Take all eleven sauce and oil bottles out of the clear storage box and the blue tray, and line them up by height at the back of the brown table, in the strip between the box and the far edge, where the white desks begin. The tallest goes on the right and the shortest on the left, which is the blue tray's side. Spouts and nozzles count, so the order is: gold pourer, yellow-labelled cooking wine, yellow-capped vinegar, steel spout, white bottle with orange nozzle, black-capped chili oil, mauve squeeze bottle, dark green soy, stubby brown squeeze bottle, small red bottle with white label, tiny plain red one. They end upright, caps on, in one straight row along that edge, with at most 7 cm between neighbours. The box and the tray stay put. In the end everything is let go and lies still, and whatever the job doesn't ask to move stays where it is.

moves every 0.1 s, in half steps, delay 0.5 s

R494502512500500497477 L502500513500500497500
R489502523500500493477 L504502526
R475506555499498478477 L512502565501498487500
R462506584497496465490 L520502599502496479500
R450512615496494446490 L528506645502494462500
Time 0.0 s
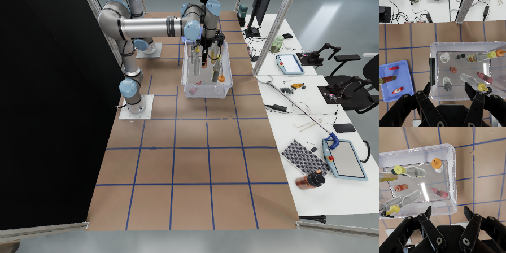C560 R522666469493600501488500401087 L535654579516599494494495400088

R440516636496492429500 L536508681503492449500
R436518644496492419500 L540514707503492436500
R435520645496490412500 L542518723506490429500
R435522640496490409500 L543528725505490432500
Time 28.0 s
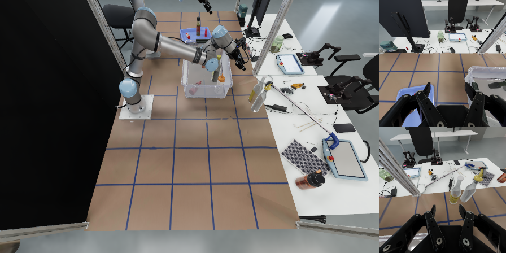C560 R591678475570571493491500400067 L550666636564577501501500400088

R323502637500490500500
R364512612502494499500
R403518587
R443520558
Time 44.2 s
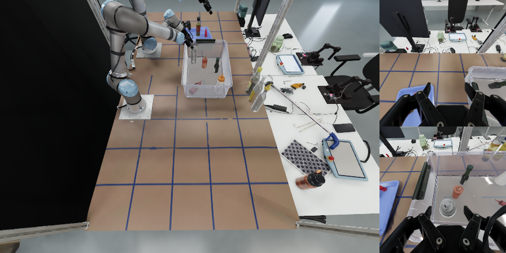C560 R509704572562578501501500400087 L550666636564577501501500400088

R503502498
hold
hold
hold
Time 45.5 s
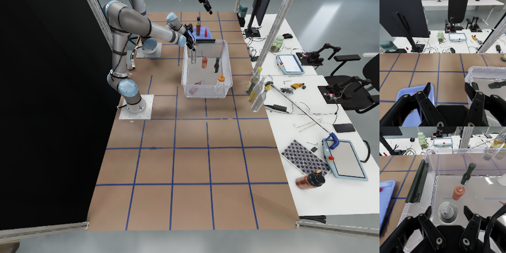C560 R513708572562578501501500400087 L550666636564577501501500400088

R498498501500500500460
R498500501500500500460
R498500501500500500460
R500486500500500500460
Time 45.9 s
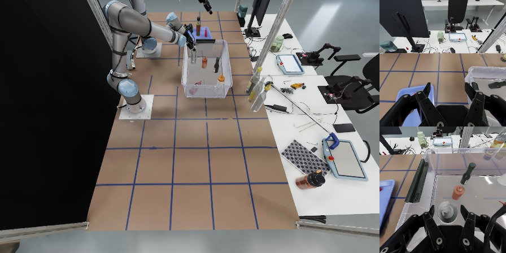C560 R512709572562579500501499400066 L550666636564577501501500400088

R500472500
R505434497
R511396495502502499490
R530354481
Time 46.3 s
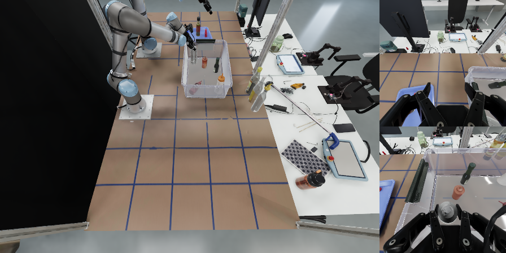C560 R512708572562579500501499400051 L550666636564577501501500400088

R548324468502506499490
R579314446502508499490
R602314427502510499490
R630334407502512499490
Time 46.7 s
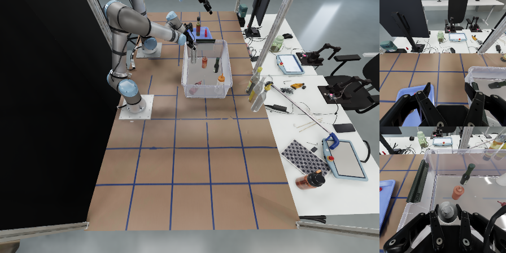C560 R512704572561579500501499400051 L550666636564577501501500400088

R651352392500512500490
R667378380500514500490
R679398372500514500490
R685414367500514500490
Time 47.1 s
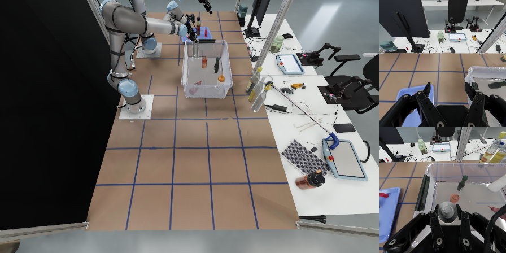C560 R517687569561579499499499400051 L550666636564577501501500400088

R690430364500516500490
R693442361500516500490
R695448360500516500490
R697458359500516500490
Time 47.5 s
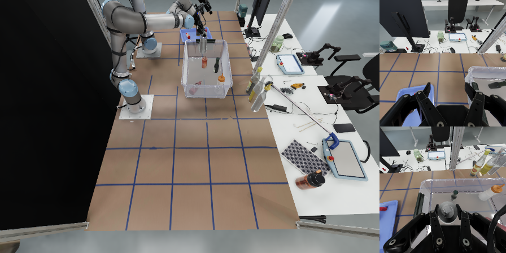C560 R537668555561579495493499400051 L550666636564577501501500400088

R699464359500516500490
R699474359500516500490
R701482358500516500490
R697510363500516500490
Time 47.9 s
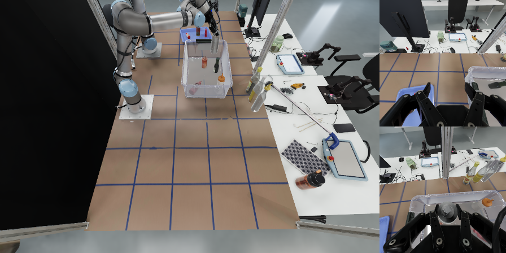C560 R559659540561579491487499401051 L550666636564577501501500400088

R696536369500516500490
R685580384500516500490
R675616397500514500490
R657652417500514500490
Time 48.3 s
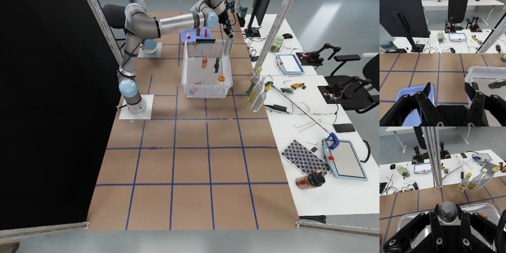C560 R580656526560579488481499402051 L550666636564577501501500400088

R640678431500512500490
R620690448502512499490
R604698463502510499490
R583682472502508499490
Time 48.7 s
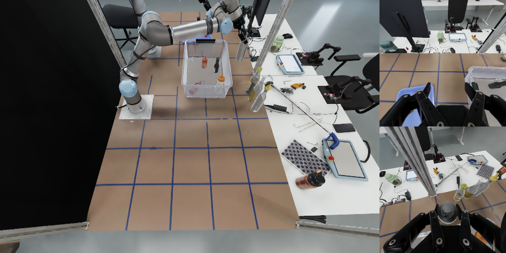C560 R603659511559579484475499403051 L550666636564577501501500400088

R568664481499506498490
R549628487
R535598490
R523564491
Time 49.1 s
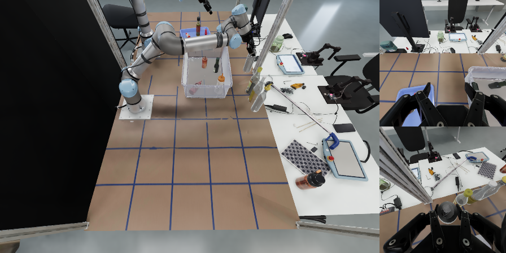C560 R622682502558579481469499405051 L550666636564577501501500400088

R514538492
R510520493
R505508494
R504504495
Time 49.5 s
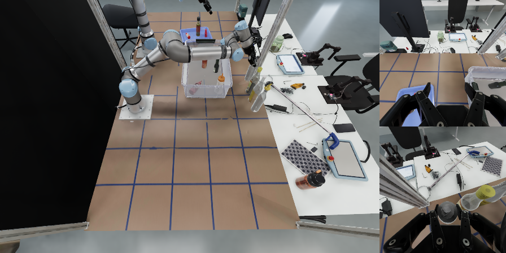C560 R629699501558579480467499405051 L550666636564577501501500400088

R504500495
R502500496
hold
hold
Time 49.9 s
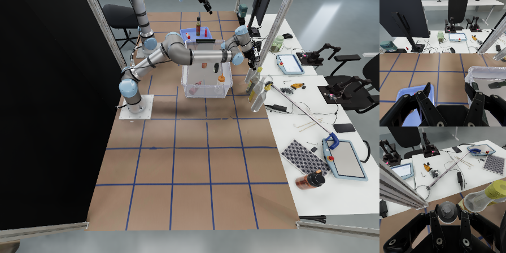C560 R631705500558579479467499406051 L550666636564577501501500400088

hold
hold
hold
R498506501
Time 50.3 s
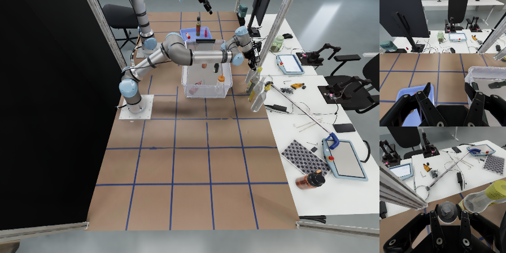C560 R631705500558579479467499406051 L550666636564577501501500400088

R498514501
R498520501
R498526501
R498524501
R498524501
R500518500
R500514500
R500510500
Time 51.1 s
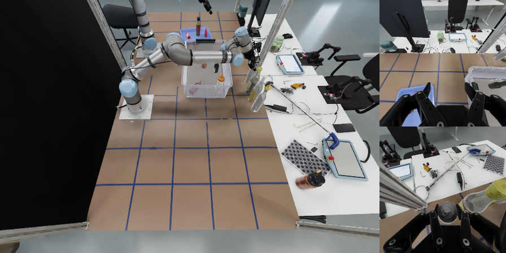C560 R631706500558579479467499406051 L550666636564577501501500400088

R498508501
R498506501
R498504501
R498504501
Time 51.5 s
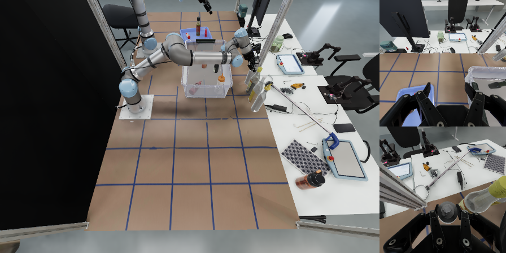C560 R631708500558579479467499406051 L550666636564577501501500400088

R498504501
R498504501501500502523
R498504501501500502523
R498504501501500502523
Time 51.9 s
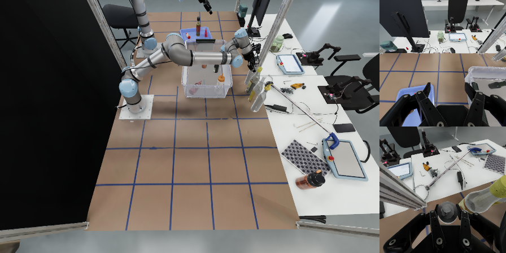C560 R632709500558578479467499406051 L550666636564577501501500400088

R498504501501500502523
R498502501501500502520
hold
hold
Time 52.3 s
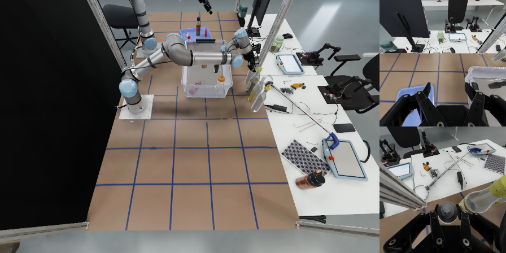C560 R632709500558578479467499406051 L550666636564577501501500400088

hold
hold
hold
hold
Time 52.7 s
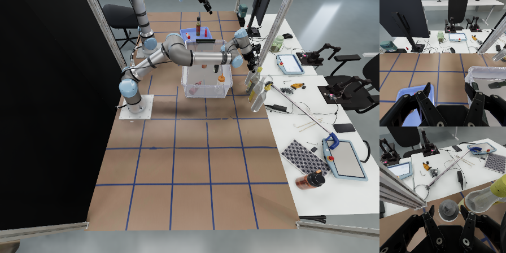C560 R631709500558579479467499406074 L550666636564577501501500400088

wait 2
R492490503499500498514
R485478506499500498514
R461446514499500498514
R440414523499502498514
R397406515500504500500
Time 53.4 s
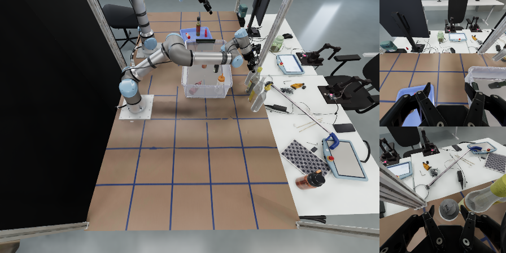C560 R631709500557579479467500406074 L550666636564577501501500400088

R361408501500506500500
R320426479500510500500
R293440462500514500500
R272456450500516500500
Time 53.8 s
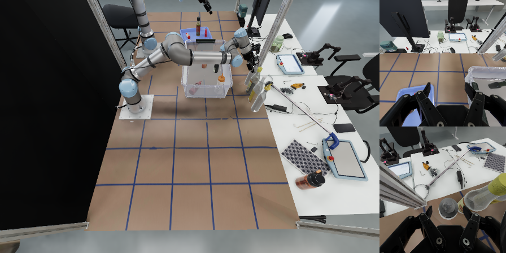C560 R630708500557579479467499406086 L550666636564577501501500400088

R260466441500518500500
R255476437500518497500
R253482434500520497500
R260492433500518497500
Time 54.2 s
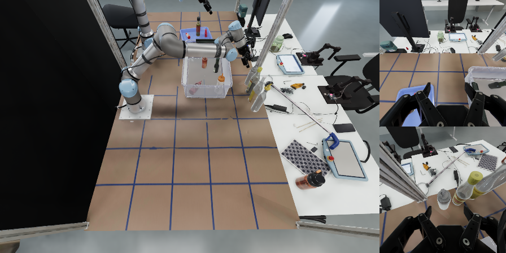C560 R615697500557579478464499407087 L550666636564577501501500400088

R266500431499516498500
R316514440500510500500
R364524448500506500500
R416526462
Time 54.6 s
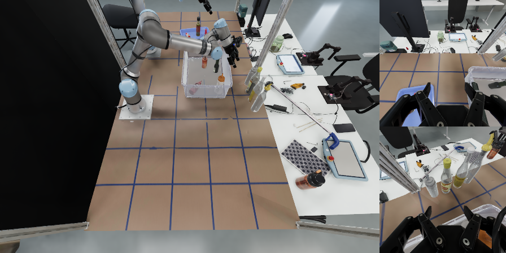C560 R588693494555579474458499409087 L550666636564577501501500400088

R455524471
R478516484
R490508490
R497504495
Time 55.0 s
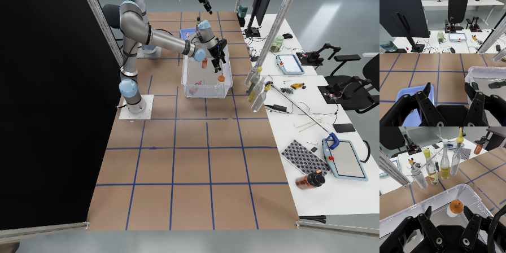C560 R561693486553579470452499412087 L550666636564577501501500400088

hold
hold
hold
hold
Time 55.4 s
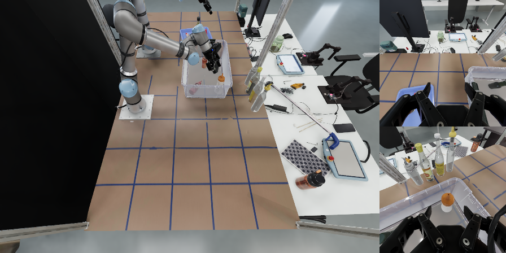C560 R553696482553579470451499413087 L550666636564577501501500400088

R502506496
R509514491
R522536482
R536558474
R547576469
R553584467
R549578469
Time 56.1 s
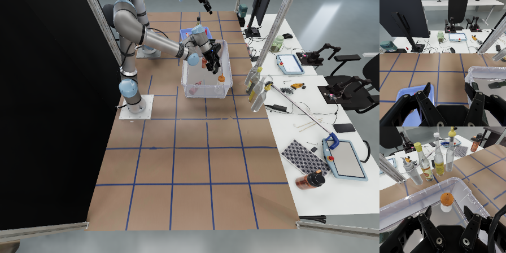C560 R553697481553579470451500413087 L550666636564577501501500400088

R547570473
R538554480
R528542485
R519528492
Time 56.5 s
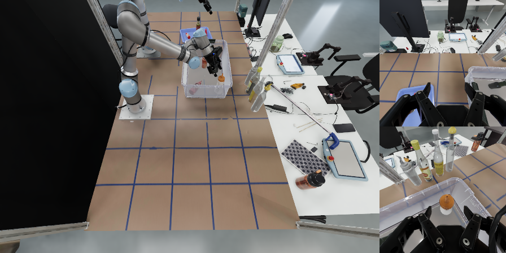C560 R557702479553579470451500413087 L550666636564577501501500400088

R511518495
R508510497
R504506499
R503504500
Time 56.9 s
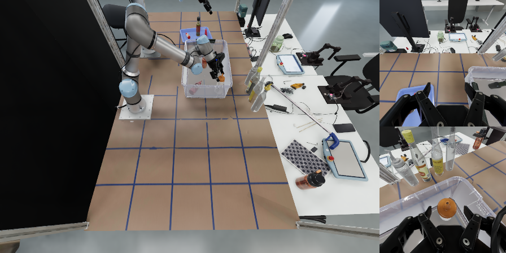C560 R562710475553579470451500413087 L550666636564577501501500400088

R503504500
hold
hold
hold
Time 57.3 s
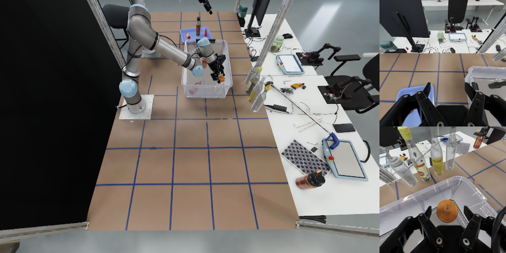C560 R564712474553579470451500413087 L550666636564577501501500400088

hold
hold
hold
R500498500500500500460
R498498501500500500460
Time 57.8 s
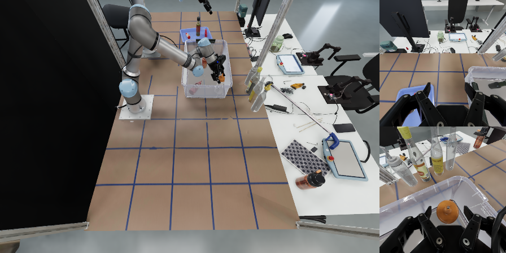C560 R564713474553579470451500413087 L550666636564577501501500400088

R498498501500500500460
hold
R498498501500500500460
R497498500500500500460
R497498500500500500460
R500498500500500500460
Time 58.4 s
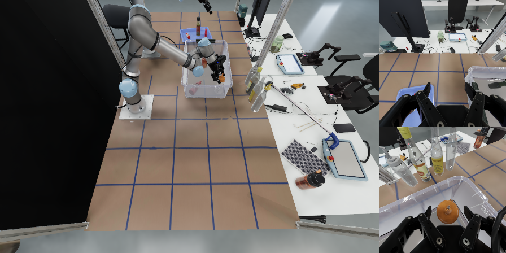C560 R564713474553579470451500413080 L550666636564577501501500400088

R500498500500500500460
hold
hold
R500484500
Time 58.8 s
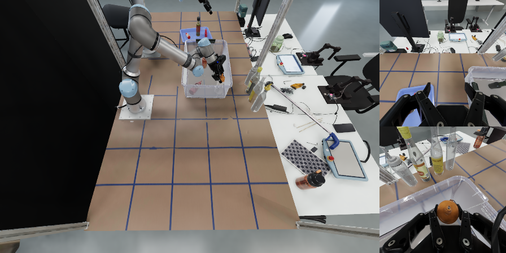C560 R564713474553579470451500413053 L550666636564577501501500400088

R500470500
R501428502
R503392505499498498490
R507344510500492500490
R510308517500488500490
R518284532500482500490
R524270544500480500490
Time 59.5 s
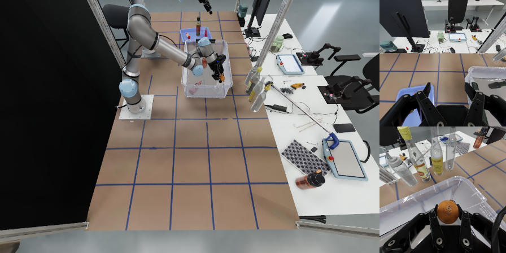C560 R564711474553579470451499413053 L550666636564577501501500400088

R540282577500476500490
R553298605500474500490
R575354643500472500490
R592406670500472500490
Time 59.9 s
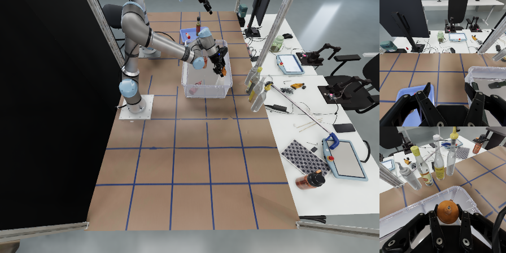C560 R565692476554579471454499411053 L550666636564577501501500400088

R621466682500470500490
R643504683500470500490
R669534664500468500490
R689554643500468500490
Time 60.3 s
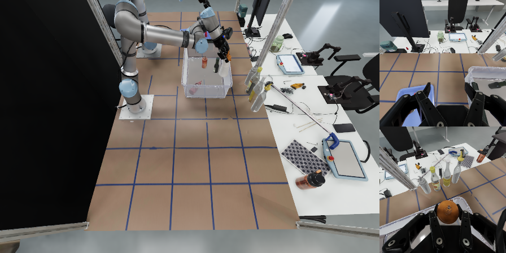C560 R570666485557579477463500407053 L550666636564577501501500400088

R704574612500468500490
R712590589500470500490
R700622566500472500490
R688650550500474500490
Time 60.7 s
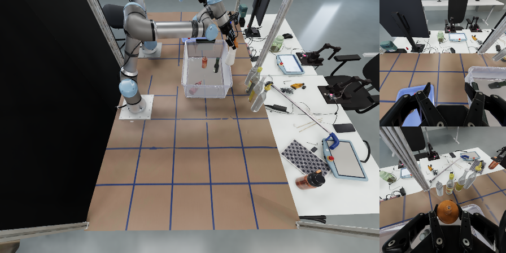C560 R585661507559579484474500403053 L550666636564577501501500400088

R654680532500476500490
R622702523500478500490
R584696514500482500490
R556684509500486500490
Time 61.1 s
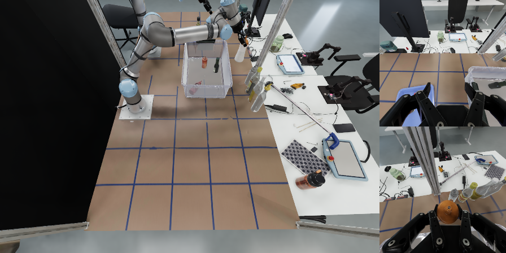C560 R606668519561579491486500401053 L550666636564577501501500400088

R532648504500492500490
R518618502
R509582499
R505552497
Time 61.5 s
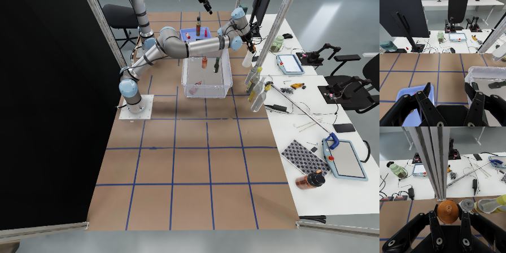C560 R627690525562579498497500400053 L550666636564577501501500400088

R503532498
R502520496
R502514496
R502512496
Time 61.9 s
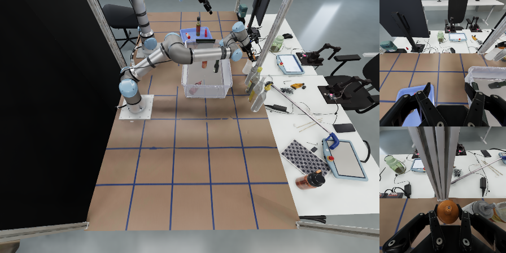C560 R631705526562579500500500400053 L550666636564577501501500400088

R500508497
R502504499
hold
hold
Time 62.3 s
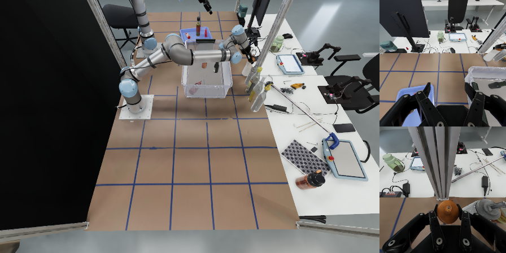C560 R631709526562579500500500400053 L550666636564577501501500400088

R500496500
R500494500
R500494500
R500496500
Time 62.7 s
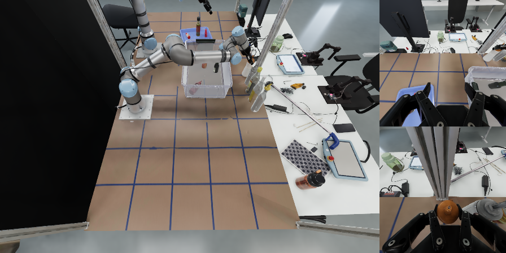C560 R631711525562579500500500400053 L550666636564577501501500400088

R500494500
R500496500
hold
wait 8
R500508500
